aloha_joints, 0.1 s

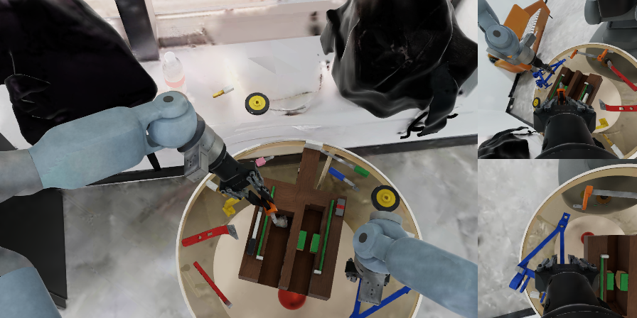R joints -121 -69 60 104 -10 24 -37, 410 -175 94, 0 -11 -99, -13 99 -11, 31. L joints -39 -33 79 -94 -23 -32 49, 456 86 242, -4 -71 -70, -55 61 -58, 20. Camera 129 17 1232, 37 15 -92, 39 -92 0
[-0.688, -0.580, 1.378, -1.647, -0.393, -0.566, 0.848, 0.19, -2.108, -1.212, 1.045, 1.815, -0.169, 0.418, -0.643, 0.30]

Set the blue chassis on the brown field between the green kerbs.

[-0.688, -0.580, 1.378, -1.647, -0.393, -0.566, 0.848, 0.00, -2.109, -1.213, 1.044, 1.812, -0.170, 0.417, -0.641, 0.25]
